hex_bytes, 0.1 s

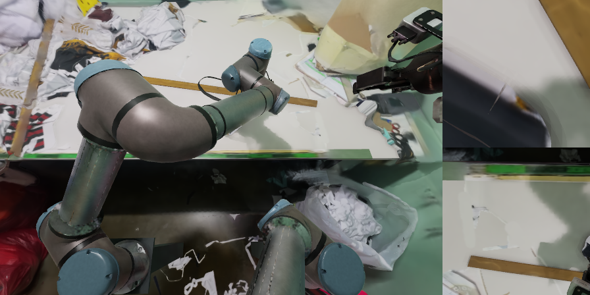R 354 337 308, -1 88 48, -100 -1 -2, 87. L 137 740 560, 0 100 0, 64 0 77, 10. Camera 771, 2 91 42, 100 -2 0

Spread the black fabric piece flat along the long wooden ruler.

8008008008008008000017E58388087FF800898FF6
